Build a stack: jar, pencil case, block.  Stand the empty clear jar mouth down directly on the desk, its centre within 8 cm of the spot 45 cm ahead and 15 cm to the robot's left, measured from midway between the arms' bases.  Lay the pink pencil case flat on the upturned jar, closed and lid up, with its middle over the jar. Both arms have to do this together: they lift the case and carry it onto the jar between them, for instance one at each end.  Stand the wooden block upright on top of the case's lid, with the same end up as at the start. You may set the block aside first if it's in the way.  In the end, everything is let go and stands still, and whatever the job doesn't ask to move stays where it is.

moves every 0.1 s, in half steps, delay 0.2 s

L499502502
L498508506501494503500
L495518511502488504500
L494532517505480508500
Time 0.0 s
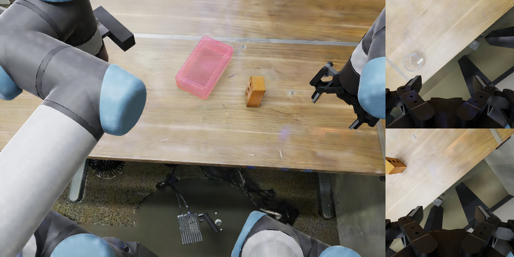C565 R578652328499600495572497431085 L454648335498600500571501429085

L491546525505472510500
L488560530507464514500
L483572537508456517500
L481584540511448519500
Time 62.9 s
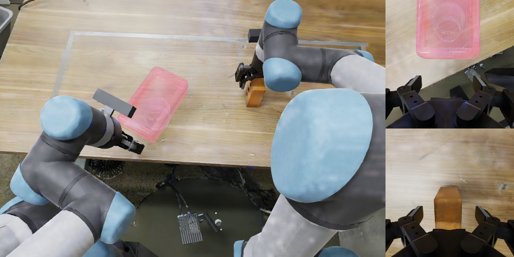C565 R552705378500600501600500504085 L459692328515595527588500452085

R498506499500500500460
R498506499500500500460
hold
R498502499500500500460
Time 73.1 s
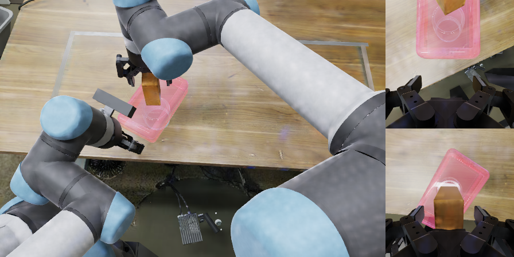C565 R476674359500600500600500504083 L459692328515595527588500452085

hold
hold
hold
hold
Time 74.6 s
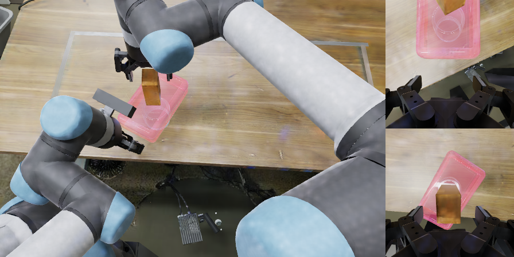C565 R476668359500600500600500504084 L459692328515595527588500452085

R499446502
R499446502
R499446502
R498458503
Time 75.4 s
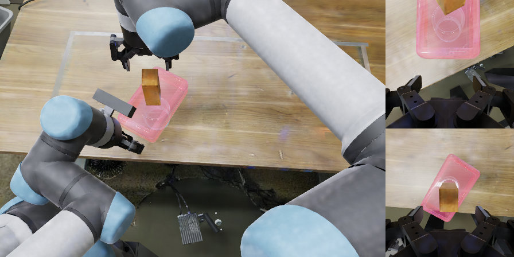C565 R476657359500600500600500504084 L459692328515595527588500452085

R497494501
R497494501
R497496501
hold
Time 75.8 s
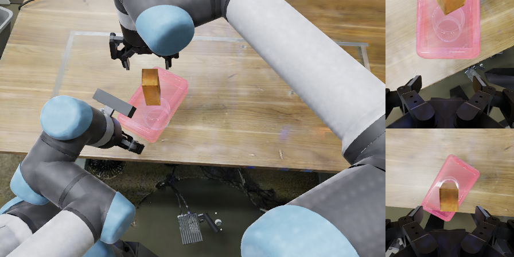C565 R476656359500600500600500504084 L459692328515595527588500452085

hold
hold
hold
hold
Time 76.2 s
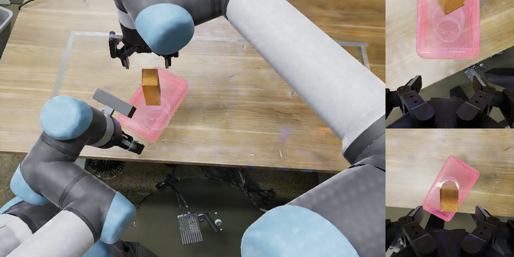C565 R476656359500600500600500504084 L459692328515595527588500452085

hold
hold
hold
hold
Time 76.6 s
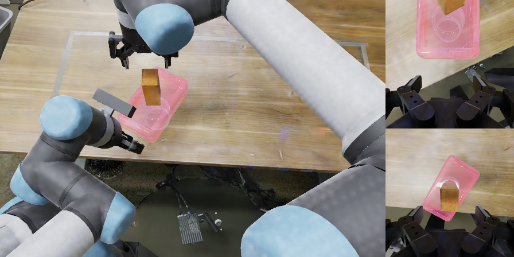C565 R476656359500600500600500504084 L459692328515595527588500452085

hold
hold
hold
hold
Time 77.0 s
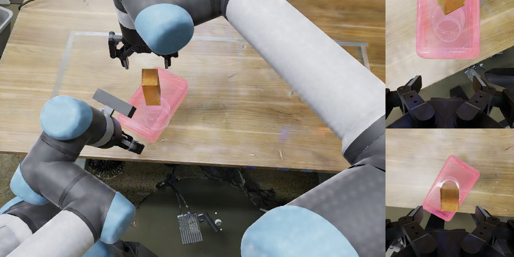C565 R475656359500600500600500504084 L459692328515595527588500452085

hold
hold
hold
hold
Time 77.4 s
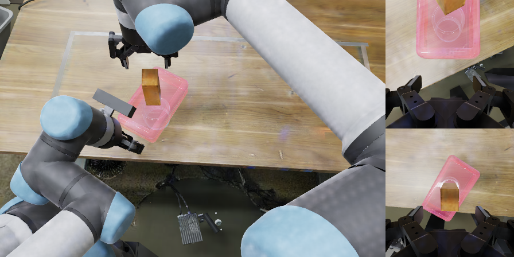C565 R475656359500600501600500504084 L459692328515595527588500452085

done
